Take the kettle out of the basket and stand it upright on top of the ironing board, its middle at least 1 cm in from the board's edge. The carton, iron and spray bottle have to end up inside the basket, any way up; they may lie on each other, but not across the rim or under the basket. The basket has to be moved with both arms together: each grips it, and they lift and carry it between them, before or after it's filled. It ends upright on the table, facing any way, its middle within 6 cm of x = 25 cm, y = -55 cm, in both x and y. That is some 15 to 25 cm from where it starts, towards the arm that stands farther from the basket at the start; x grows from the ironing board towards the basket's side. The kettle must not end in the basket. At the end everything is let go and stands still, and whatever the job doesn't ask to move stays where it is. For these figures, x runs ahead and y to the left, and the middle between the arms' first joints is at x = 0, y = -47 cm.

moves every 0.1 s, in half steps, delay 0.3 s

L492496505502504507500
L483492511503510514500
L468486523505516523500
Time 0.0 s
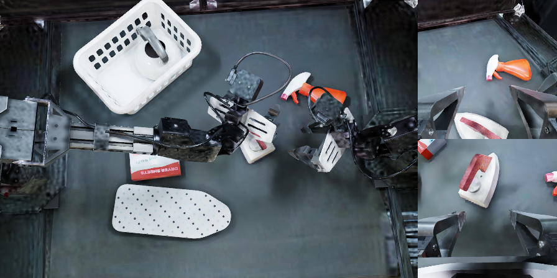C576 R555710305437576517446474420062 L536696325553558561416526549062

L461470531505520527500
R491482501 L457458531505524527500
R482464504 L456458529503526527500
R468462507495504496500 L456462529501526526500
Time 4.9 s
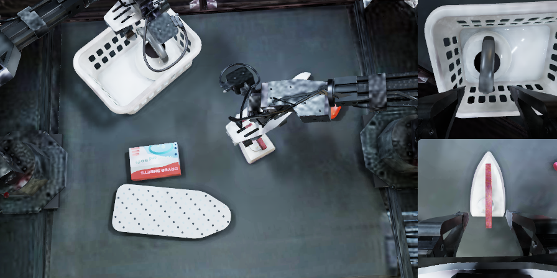C576 R533708309500600499413499451052 L467696367500600499575501566062

hold
R500518500 L500516500
R500536500 L500534500
R502550501 L497552497
R504558501 L495558496
R504552501 L494548494
R504542501 L494540494
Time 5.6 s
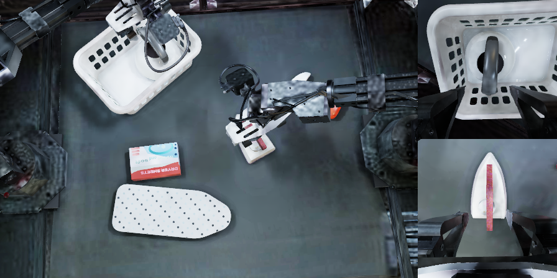C576 R533712309499600499413498451052 L468700368501600500575499566062

R504528501 L493526495
R504518499 L494516494
R506512500 L494512494
R506512500 L491510495
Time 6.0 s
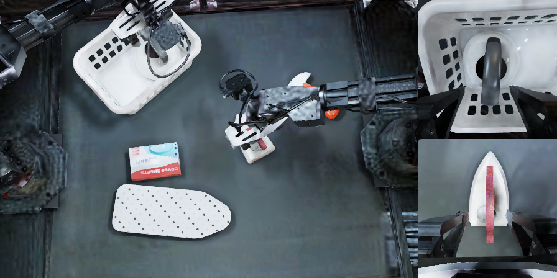C576 R532717309499600499413498451052 L468705368501600500575499566062

R504510499501500496460 L494510494497500503460
R504510499501500496460 L494508494499500504460
R504508499501500498463 L494508494499500502460
R503506499501500498482 L497502497499500502470
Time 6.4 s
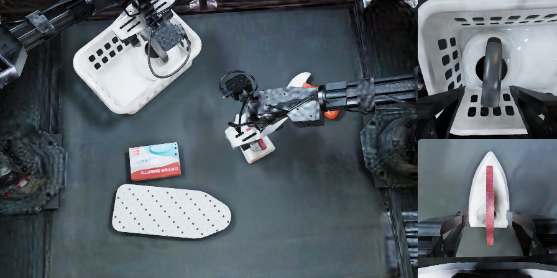C576 R533718309499600499413499451038 L468706368501600500575499566049

R501504498501502498494 L499500497500500500481
R500502500500502500494 L499500497500500500482
R500502500500500500494 L498500499500500500482
R500484500 L499474497
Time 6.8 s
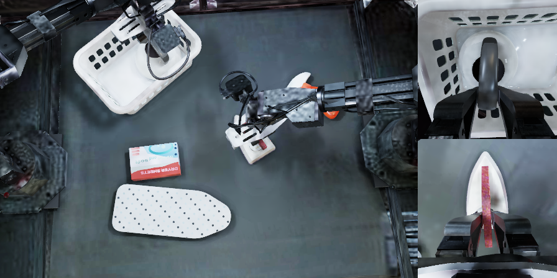C576 R533719310500600499413500451008 L468707367500600499575501566019

R500468500 L499450496
R500440500 L500410494
R492412499 L508374496
R487410500500500506494 L510368495504500495490
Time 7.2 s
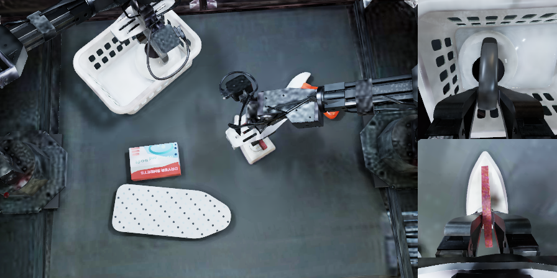C576 R534719309501600499413501451008 L467706367499600498575502566018

R487424500500500506494 L511384493504500495490
R489440500500500506494 L509404493504500495490
R489446500499500508494 L508418495506500494490
R489460500499500508494 L508442496506500494490
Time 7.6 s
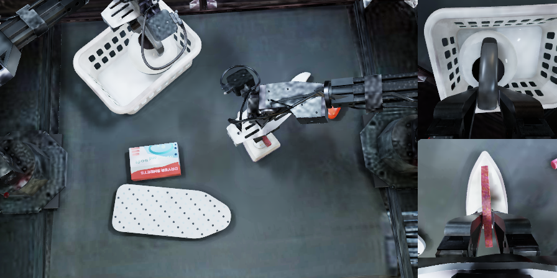C576 R534708309504600499413503451008 L467689366497600497575505566018

R489470500499500508494 L508448496505502493490
R489474502501500509494 L508450496504502495490
R489474502501500509494 L508448496505500493490
R491476501502500507494 L508454496504500495490
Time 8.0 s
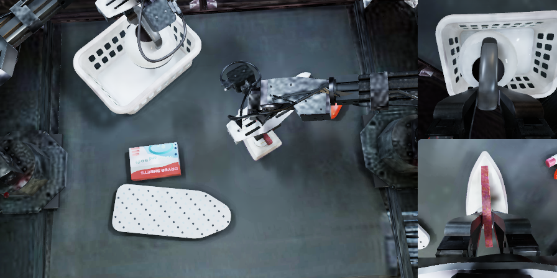C576 R534705309504600499413503451008 L467681365497600497575504566018

R490476503502500507494 L508460496504500495490
R492482504 L508462496504500495490
R496490501 L507464498504500495490
R496494501 L507466498504500495490
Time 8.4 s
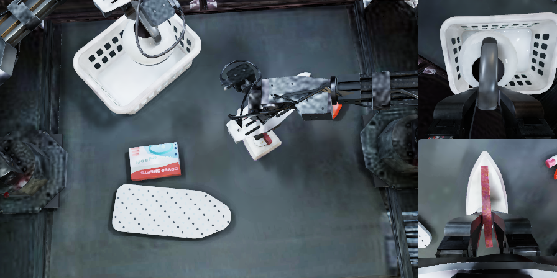C576 R534703309502600499413501451008 L467676365497600497575504566018

L507468498504500495490
L508476496
L508480496
L507482498
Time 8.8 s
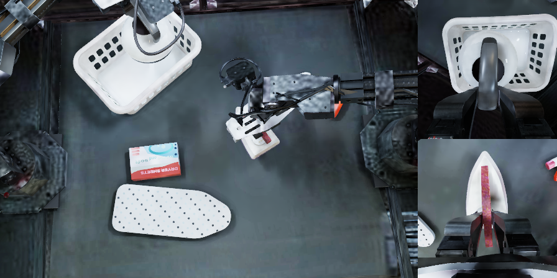C576 R533702309501600499413500451008 L467673365498600498575503566018

L507484498
L507484498
L507484498
L507484498
L503488499
L501494498
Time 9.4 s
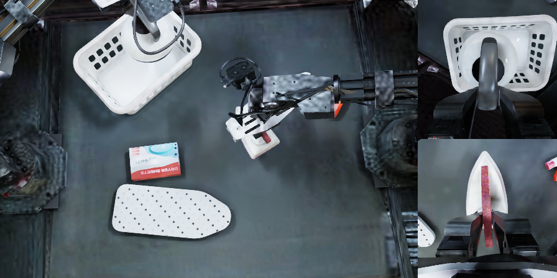C576 R533702310501600499413500451008 L467672364498600498575503566018

L501494498
hold
hold
hold
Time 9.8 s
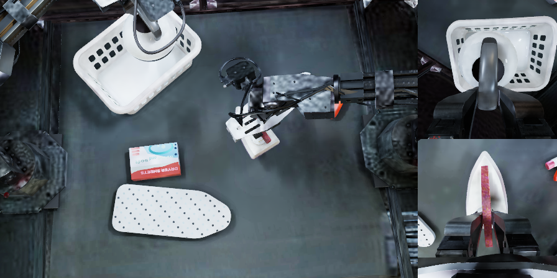C576 R533702310501600499413500451008 L468671364499600499575501566018

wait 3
L500500477
L500504453
L499508432
L499512419
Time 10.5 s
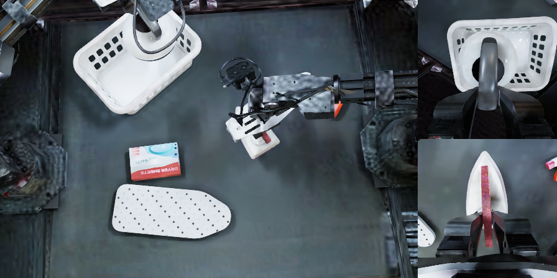C576 R533702309501600499413500451008 L468670364500600499574500567018

R485492518 L496514418
R471484532498498499494 L496516418
R459480549 L496518418
R453484560499498497494 L496518418
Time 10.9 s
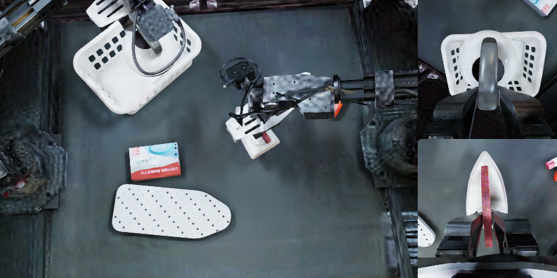C576 R532701310500600499413500451008 L468670350501600500575499567018

R450480563 L496518418
R450480561 L497518420
R449480558499496497494 L497520420
R449480558 L495520420
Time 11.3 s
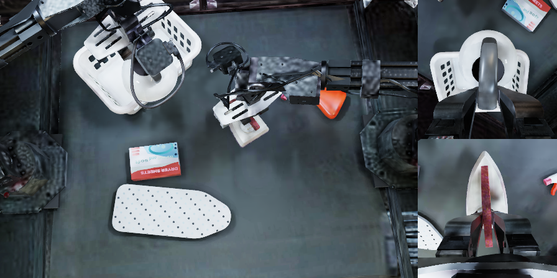C576 R524696318499600499414499450008 L468670336501600500575499567018

R449480560 L495520420
R450478563499498497494 L497520420
R450478561 L496520422
R450478561498498499494 L497520420
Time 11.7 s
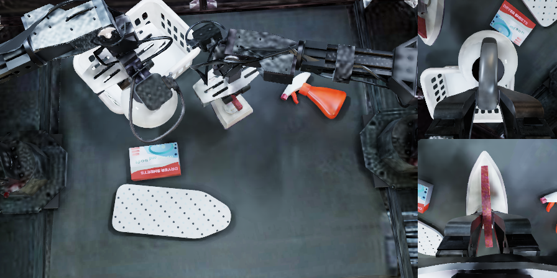C576 R514691328500600499414499448008 L468671321502600500575499567018

R450476561498496499494 L497520420
R450476563 L497520420
R454476562505496510494 L496522422
R456476563509498522494 L497522420
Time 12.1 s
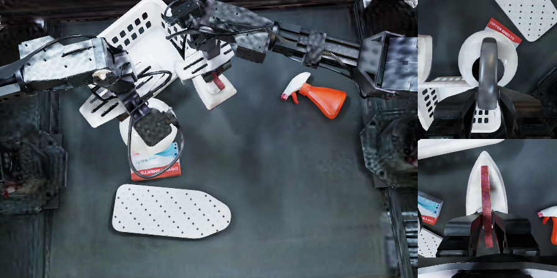C576 R505686338500600499415500447008 L469672307502600500574499567018

R455474565513496530494 L497520420
R451474570513496534494 L499522421
R451478572516496533494 L498522423
R450478573518498534494 L498524423
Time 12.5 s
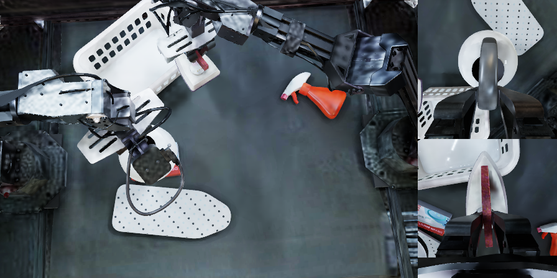C576 R496682347490599503417493445008 L469672292502600499574499567018

R450494569515498529494 L499530421500502506490
R448514566515496524494 L498538423502502507490
R459542555510498514494 L499556432502500507490
R469558544504498506494 L499570438502500507490
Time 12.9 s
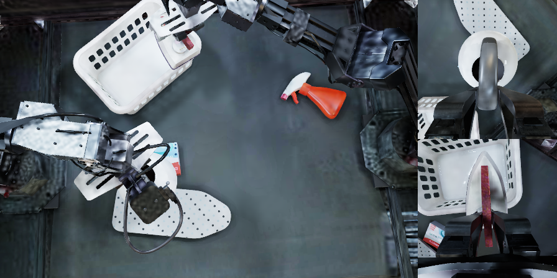C576 R487679358470595512420482442008 L468673277503600499575498567018

R482572527499498497494 L503588463504500508490
R489578519496498492494 L502600482504500508490
R493578514496500492494 L501604496504500508490
R494574511496500492494 L499598502504500508490
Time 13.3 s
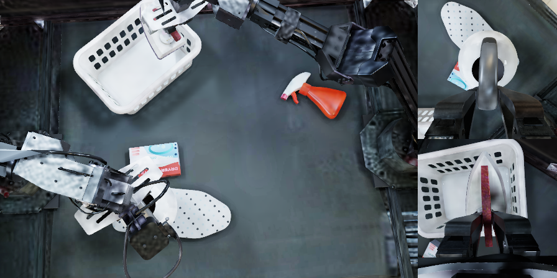C576 R481688365466593514422481441008 L469680266503600498575499566018

R497550509 L499574504502500505490
R500548506498500495494 L496562505504500506490
R502544507498500495494 L496556505504500508490
R502548505496500494494 L494554506504500508490
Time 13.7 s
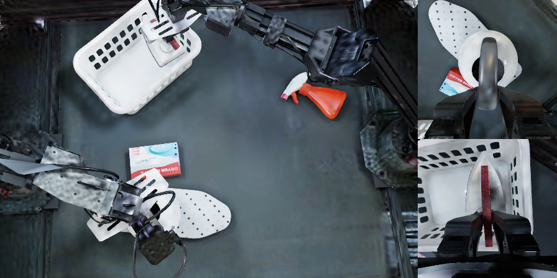C576 R480700366471595512421483441008 L469692265503600498575499566018

R502542505498500495494 L494546504504500508490
R502526505 L496538505504500506490
R502522505 L494532504504500508490
R502524505499500497494 L494526504502500507490
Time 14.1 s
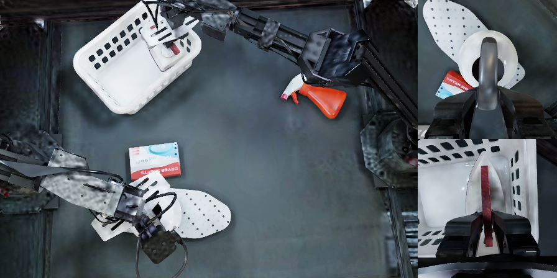C576 R480706366473596511420485442008 L469697265503600498575499566018

R502526505 L494526504502500507490
R502526505 L494526504504500508490
R502520505499500497494 L494526506504500506490
R502518505 L496518505
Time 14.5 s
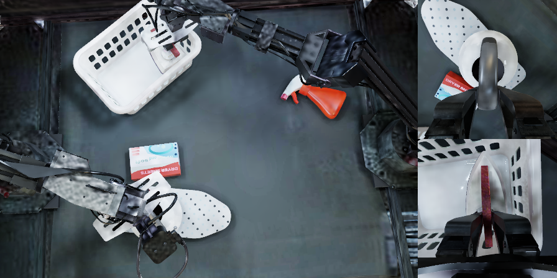C576 R480710366474596511420485442008 L469698265503600498575499566018

R504516506 L497510503
R502506505 L497506501
R502506505
R504506506
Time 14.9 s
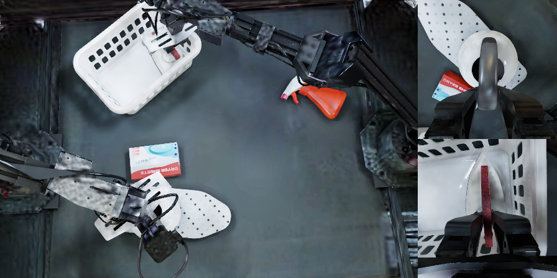C576 R479712366475596510420486442008 L469700265501600500575500566018

R503506503
R504506506
R503504503
R503502503
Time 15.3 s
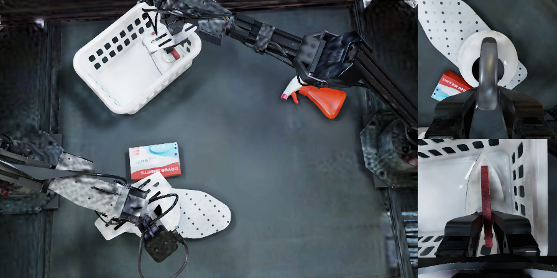C576 R479713366475596511420486442008 L468701266500600500575500566018

R503504503
R503502503
R502498505
hold
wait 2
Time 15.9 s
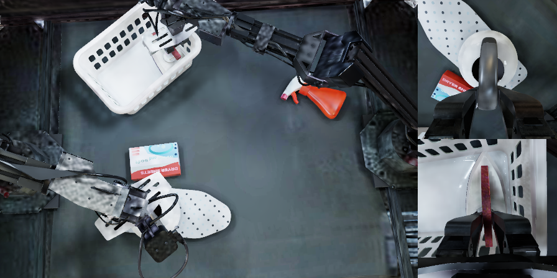C576 R480713367475596510420486442008 L468701266500600500575500566018

hold
R498498499500500500528 L500498500500500500530
R498498499500500500528 L500498500500500500530
R498498499500500500521 L500498500500500500524
R498496499 L500500500499500502505
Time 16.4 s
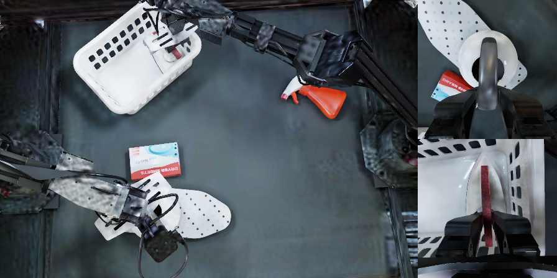C576 R480713367476596510420486442014 L468701266500600500575500566023

hold
hold
L504498499
R498474499501496503500 L502474501
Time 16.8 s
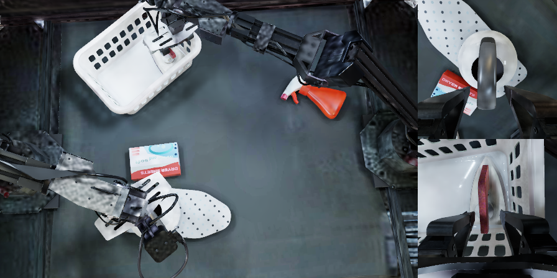C576 R480713367475596510420486442034 L468701265500600500575500566047

R498450499502494507500 L503448503
R500426500503494510500 L496442516
R499402502505494515500 L492440529
R501388504507494517500 L488444540
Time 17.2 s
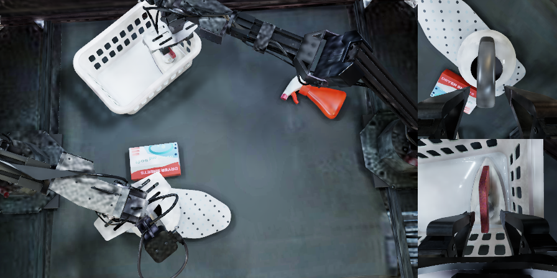C576 R480712367475596510421486441034 L468699265499600500575501566047

R501416504505494515500 L493460531500498494500
R505418510505492515500 L488474538500496494500
R509414516505490515500 L482482549502496494500
R512416519505492515500 L478490554
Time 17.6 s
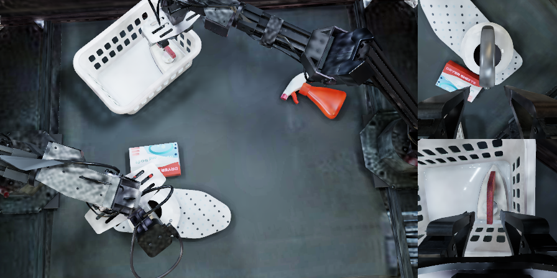C576 R479699367468594511425482437034 L466691270499600500575501566047

R522456533502490507509 L473498563503496497500
R532492548500488500509 L466506571
R534524553498490499509 L465510579503496497500
R533546550497494501505 L464512581504494495500
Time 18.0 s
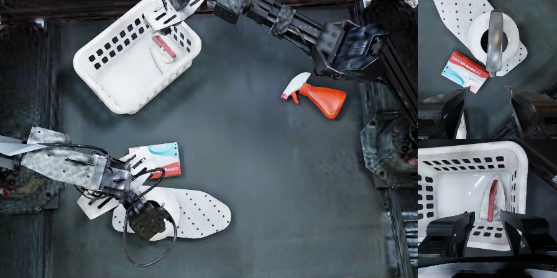C576 R480690369462592511430479432036 L464689276501600501574499567047

R528552540499496502506 L463514580504494495500
R523540532501496504500 L463514580503496497500
R515516516 L463514578503496499500
R509498505 L463516578503496497500
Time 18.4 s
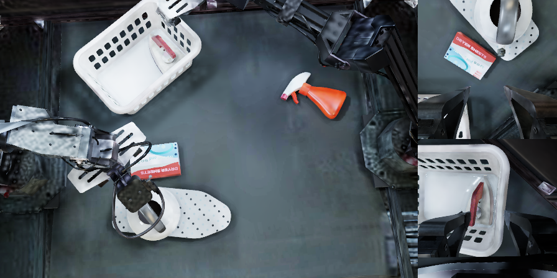C576 R486698379463592508434479428048 L457690290503600503573496568047

R505490498 L461516578503494497500
R501486496 L462516576501494496500
R501488496 L461516578501494498500
R503486497 L462518576503496499500
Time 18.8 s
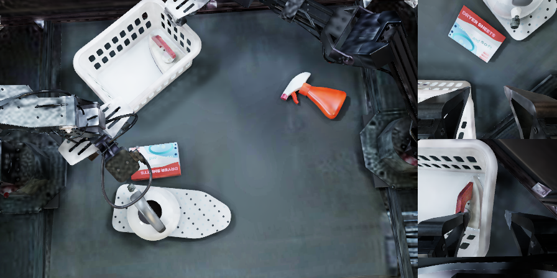C576 R487701381462592507435479427050 L451692303505600505572493569047

R503492497 L463518574503494499500
R501494498 L463516572503494497500
L474512548
L475512540
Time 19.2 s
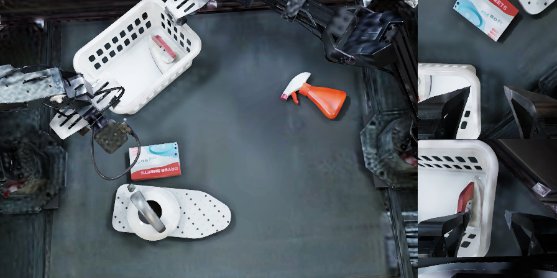C576 R488700381461592507436478427050 L445695317506600506571491570047

L478512537
L478512539
L480512533498496499500
L482514526
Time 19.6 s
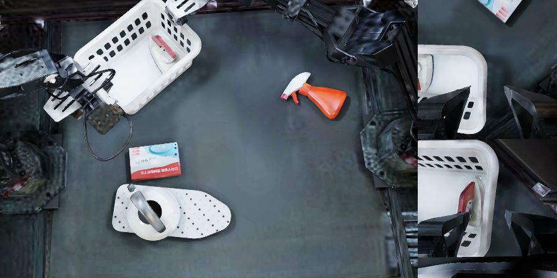C576 R488700381461592507436478427050 L441696325508599508570489571047

L484514520
L488514517
L488510515
L486512514499498502500
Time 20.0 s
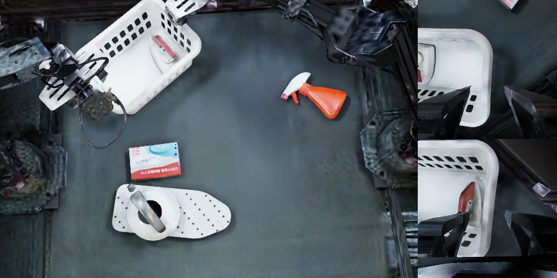C576 R488700381461592507436478427050 L439696330509599508569488572047

L488510515
L489512513
L490512509
L492510504
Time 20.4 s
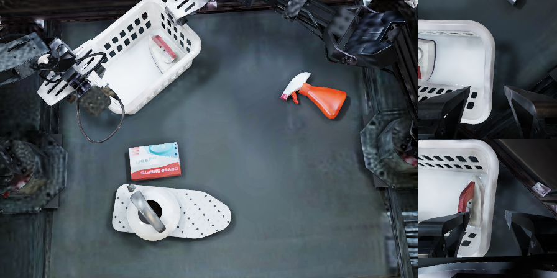C576 R488700381461592507436478427050 L438697333509599509569487572047

L494508500
L494508500
L494508500
L494508500
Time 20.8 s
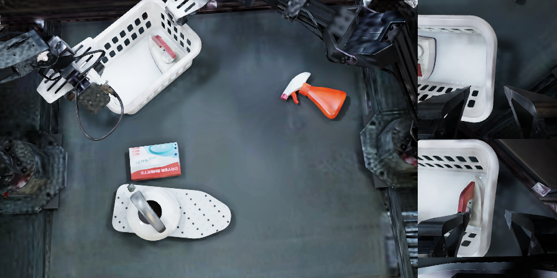C576 R488700381461592507436478427050 L437697334509599509568487572047

L494508500
L496506501
hold
hold
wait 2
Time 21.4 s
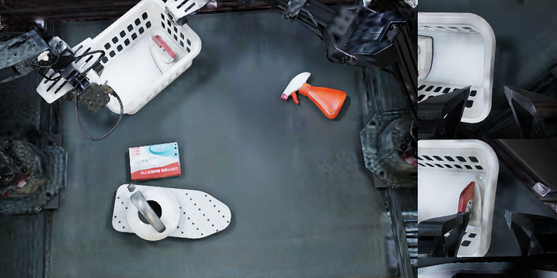C576 R488700381461592507436478427050 L437698334508599508568489572047

R493516502 L501516503
R488530504 L504534501
R483546507 L505544504
R480564503 L505546504
R483562500 L503538503
R486554497 L503528503
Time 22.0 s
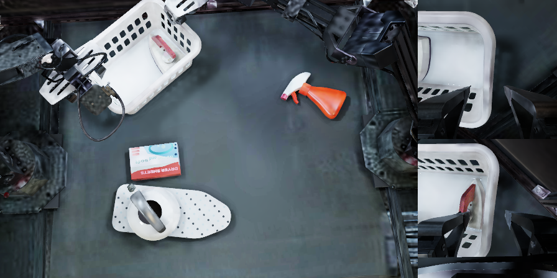C576 R486700382459591508436478427050 L437703334508599508568489572047

R491542497 L501514503
R494534494 L500506500
R495530492
R495528492
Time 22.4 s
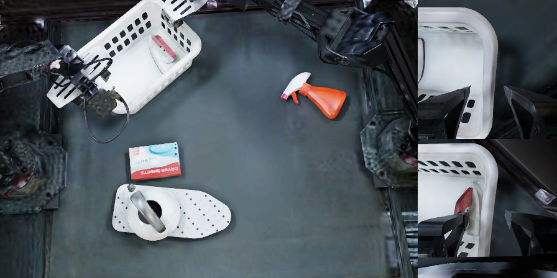C576 R485705383459591509435478427050 L438708335508599508569489572047

R496528492499498497460 L499500502500498500460
R496530492499498497460 L500500500500498500460
R497524490499498497464 L500500500500498500466
R500522489497498497483 L500498500500500500486
